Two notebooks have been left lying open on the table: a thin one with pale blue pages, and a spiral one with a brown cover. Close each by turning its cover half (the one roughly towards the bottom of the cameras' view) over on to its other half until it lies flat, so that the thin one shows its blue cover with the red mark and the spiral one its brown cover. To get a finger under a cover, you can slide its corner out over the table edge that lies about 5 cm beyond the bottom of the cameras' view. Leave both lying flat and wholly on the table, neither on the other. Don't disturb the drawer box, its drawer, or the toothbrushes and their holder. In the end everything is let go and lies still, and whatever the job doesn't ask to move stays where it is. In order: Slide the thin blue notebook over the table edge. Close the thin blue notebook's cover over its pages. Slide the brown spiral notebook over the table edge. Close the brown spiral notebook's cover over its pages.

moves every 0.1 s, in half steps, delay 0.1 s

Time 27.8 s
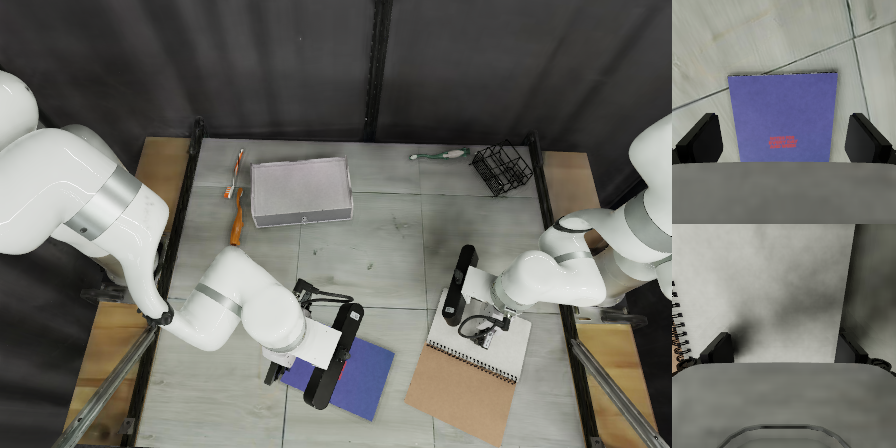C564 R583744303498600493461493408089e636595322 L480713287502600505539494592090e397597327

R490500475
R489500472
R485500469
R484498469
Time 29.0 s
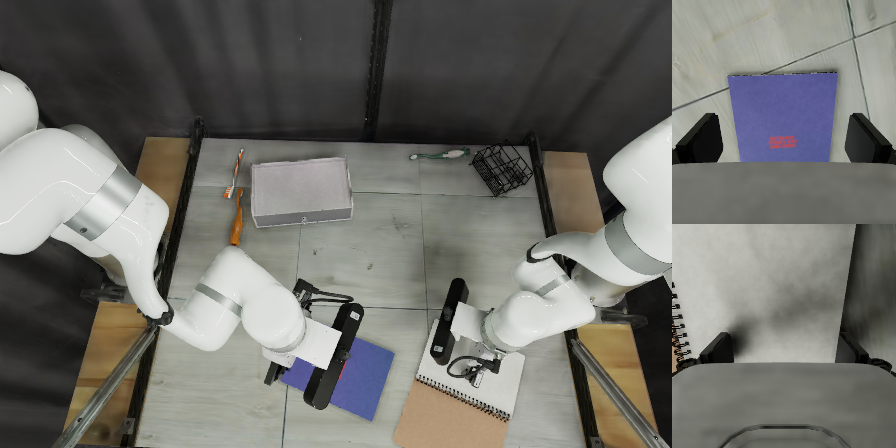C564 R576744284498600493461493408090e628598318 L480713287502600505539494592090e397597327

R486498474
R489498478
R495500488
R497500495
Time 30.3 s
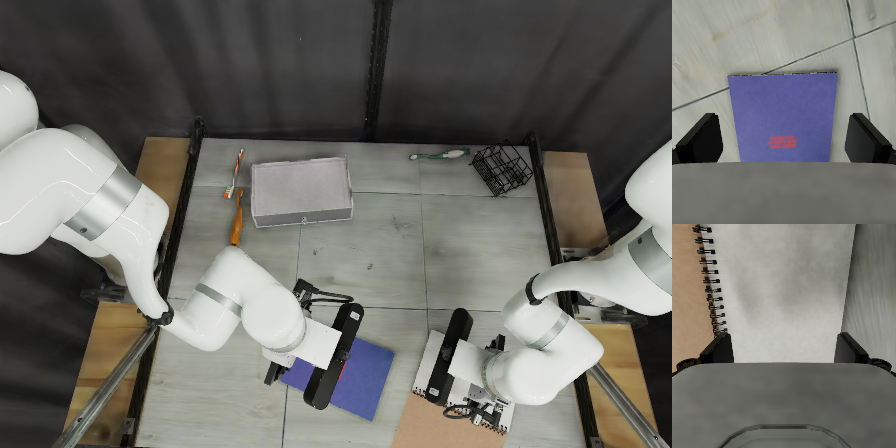C564 R573731267507598517460518410089e626601311 L480713287502600505539494592090e397597327

R475488363530496487500
R475490361531496485500
R475492363531498485500
R470510378526498488500
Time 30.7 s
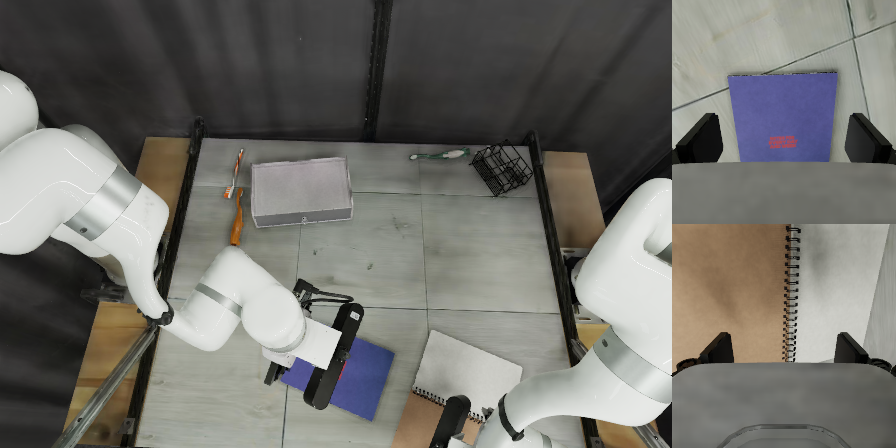C564 R570728241518588543466547419089e611619291 L480713287502600505539494592090e397597327

R470526397523500492500
R476534436514502495500
R480534457
R487514486
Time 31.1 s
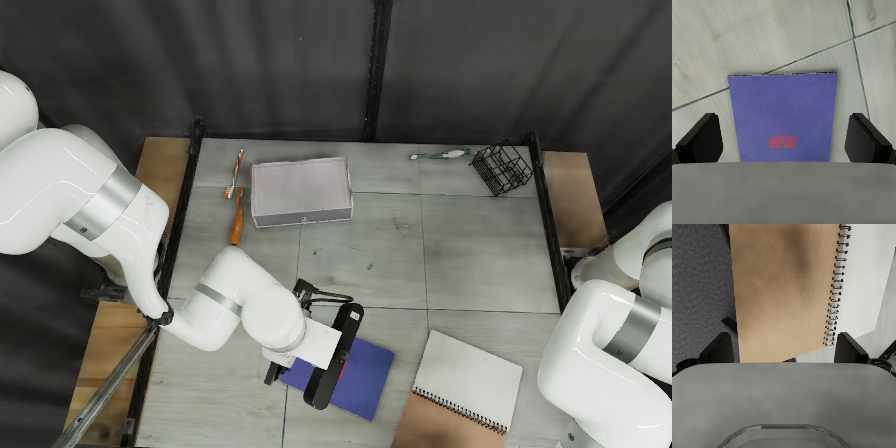C564 R566734227522582553468557424089e605641275 L480713287502600505539494592090e397597327

R497504495
hold
hold
R504514509
R507530519
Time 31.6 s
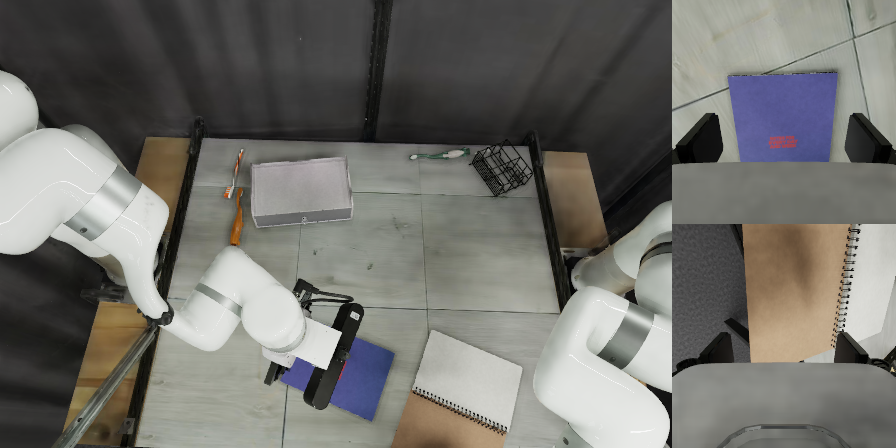C564 R565736227522583552468556424089e605643274 L480713287502600505539494592090e397597327

R513536530
R513538530
R511524528
R510512525
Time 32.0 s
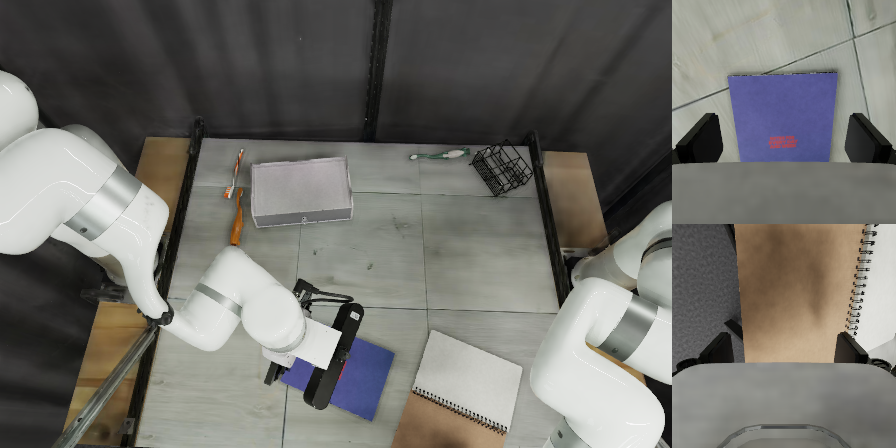C564 R568743232522582552468557424089e604640276 L480713287502600505539494592090e397597327

R507494519
R506482516
R503464511498500501500
R502452509
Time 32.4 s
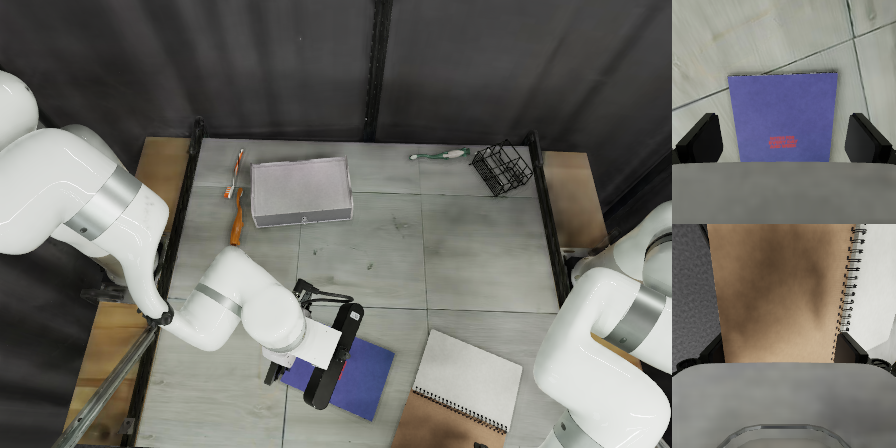C564 R569740235522583552468556424089e606634279 L480713287502600505539494592090e397597327

R505440514496500501500
R507436519495500503500
R513430530495500503500
R517430538493498502500
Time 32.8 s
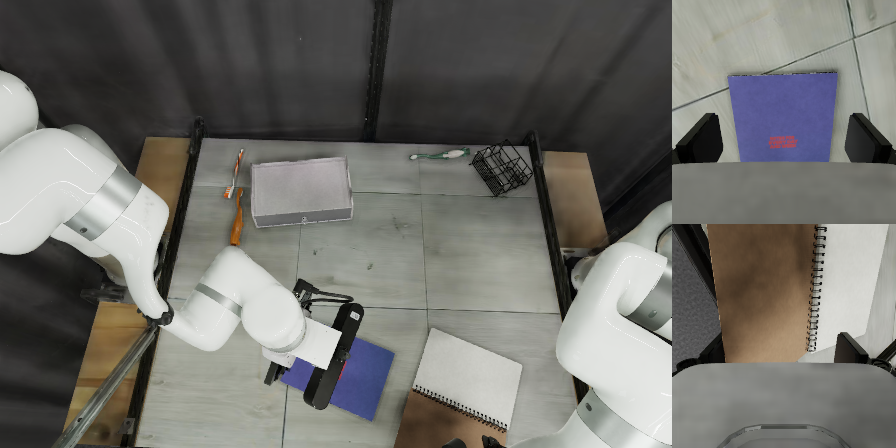C564 R571725240520585548467553421089e611621287 L480713287502600505539494592090e397597327

R518436550495500503500
R519442559495500503500
R517454569490500506500
R513464576486500507500
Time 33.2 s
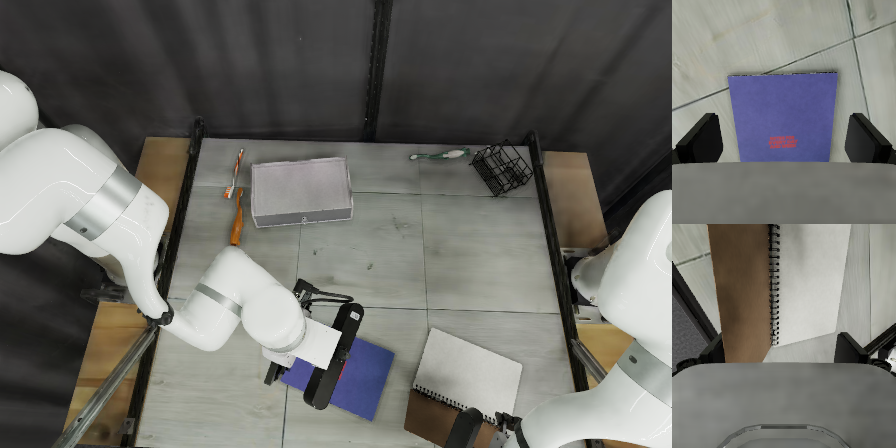C564 R574714251517589542466545417089e620607298 L480713287502600505539494592090e397597327

R508478585486500505500
R503488588486502507500
R503498590488504507500
R505506590488502507500
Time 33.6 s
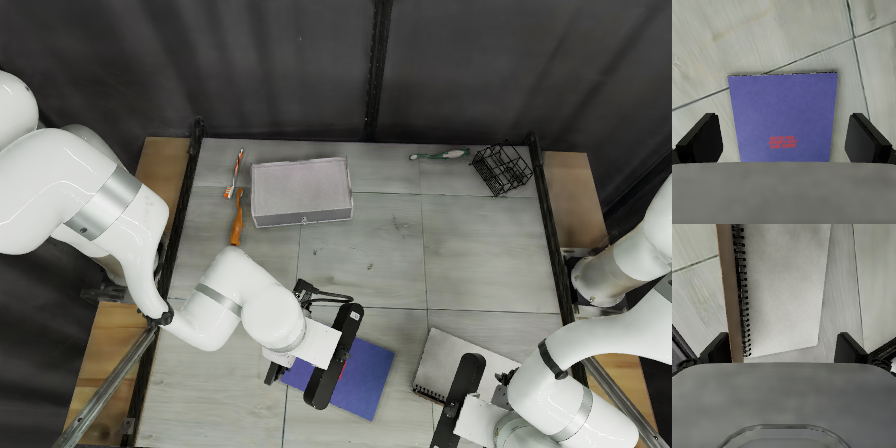C564 R574712266513594532464535413089e630599310 L480713287502600505539494592090e397597327

R508522587486502505500
R509530583486502505500
R515544576486502505500
R519552569486504505500
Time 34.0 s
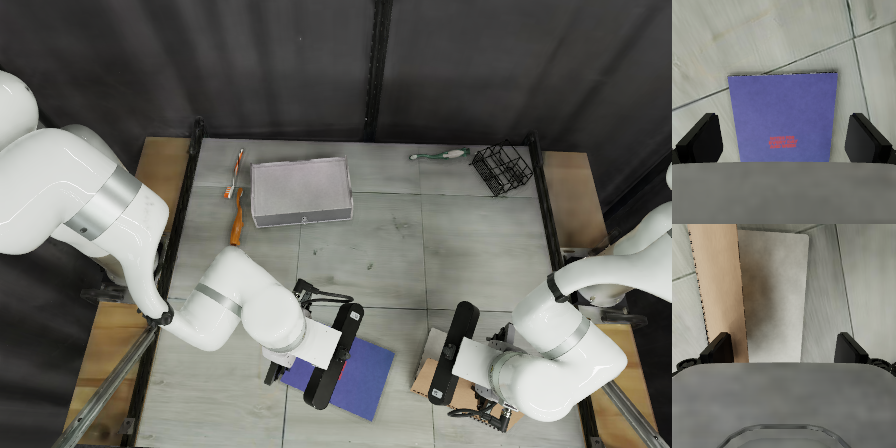C564 R574718281508598520463522410089e639595318 L480713287502600505539494592090e397597327

R524564558486502505500
R523572545486502505500
R524570533489502503500
R520566526489502501500
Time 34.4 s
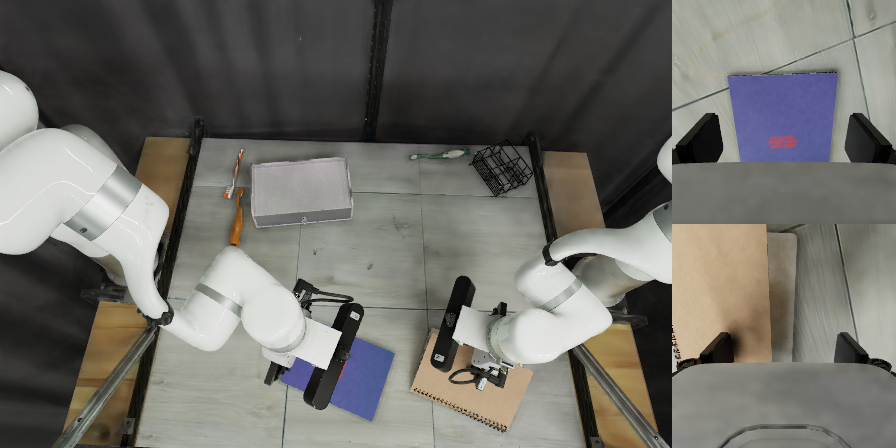C564 R576731289502600509462509408089e640594320 L480713287502600505539494592090e397597327

R514554518492500500500
R513546514
R509532506
R507524506
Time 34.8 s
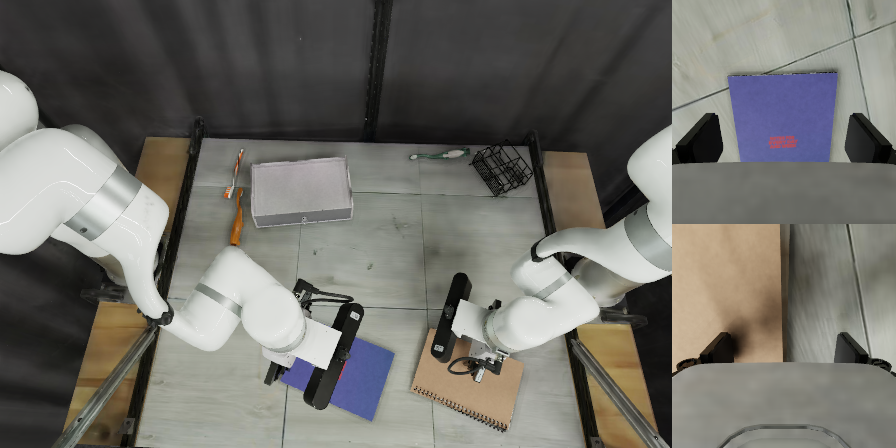C564 R578741291502600505462506408089e634596318 L480713287502600505539494592090e397597327

R501512502
R501504502
hold
hold
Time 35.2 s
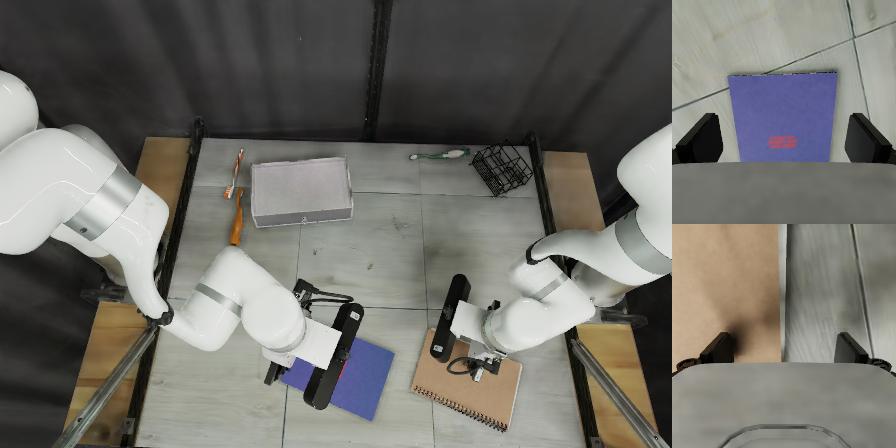C564 R578742292502600505462506408089e633596318 L480713287502600505539494592090e397597327

hold
R501484502
R502466501
R497432497
R497408497
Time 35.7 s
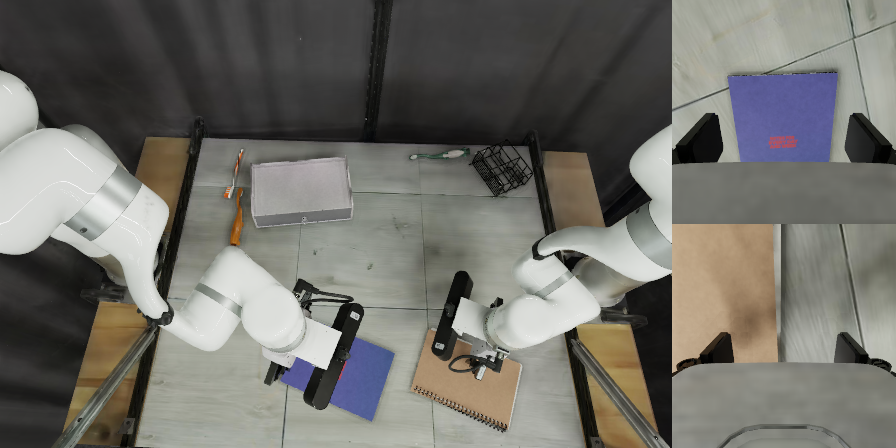C564 R580735293505600506462508408089e640595321 L480713287502600505539494592090e397597327

R489400493497500505500
R489406493497500505500
R491430495
R493454496
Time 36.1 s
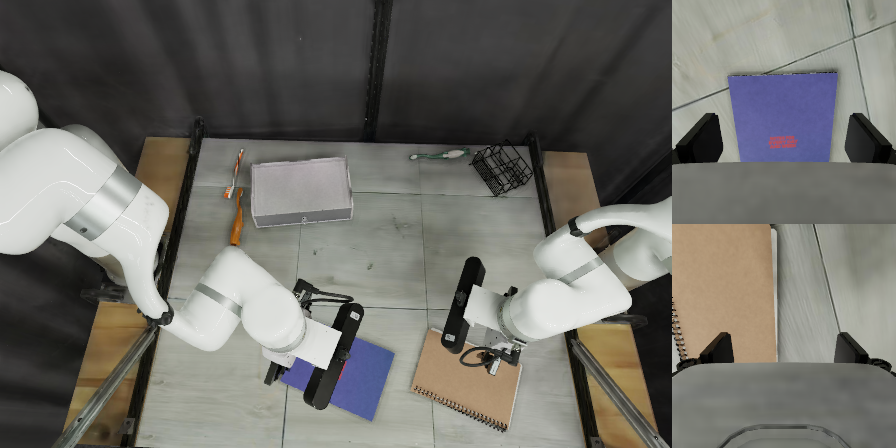C564 R578717292503600505462506408089e655593326 L480713287502600505539494592090e397597327

R499480498
R497494497
hold
hold
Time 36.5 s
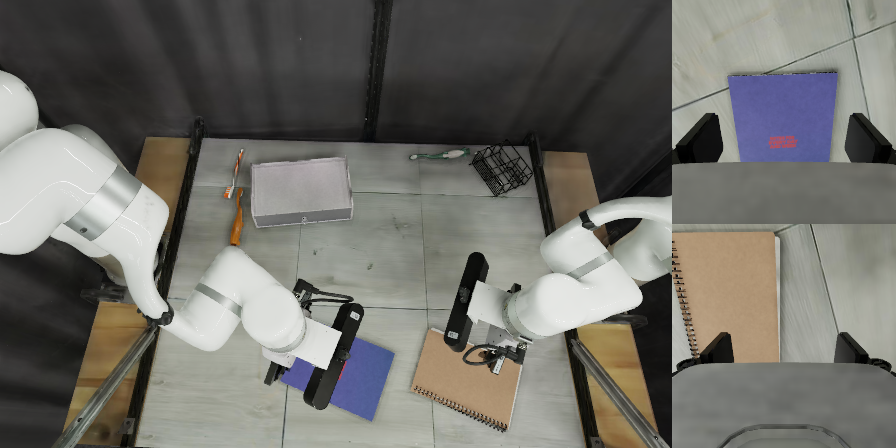C564 R578715292502600505462505408089e658593327 L480713287502600505539494592090e397597327

hold
hold
hold
hold
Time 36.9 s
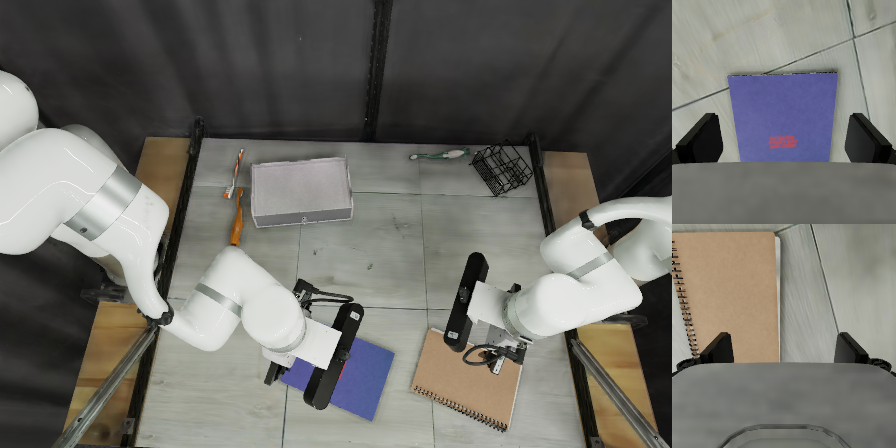C564 R578715292502600505462505408089e658593327 L480713287502600505539494592090e397597327

hold
hold
hold
hold
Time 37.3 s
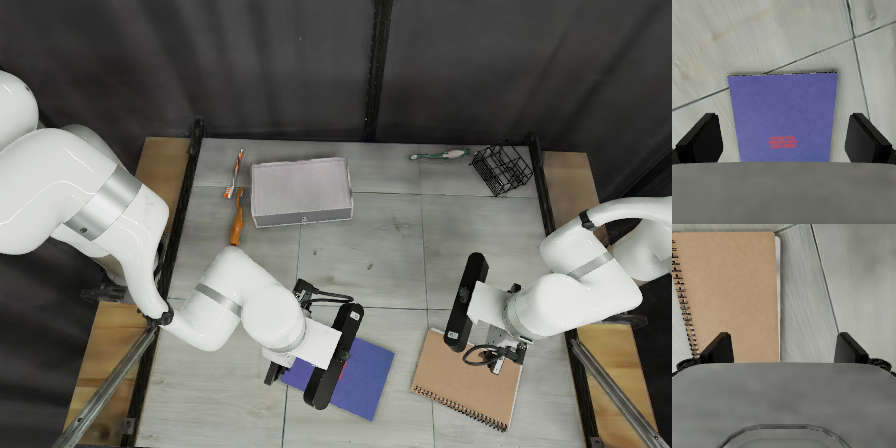C564 R578715292502600505462505408089e658593327 L480713287502600505539494592090e397597327

hold
hold
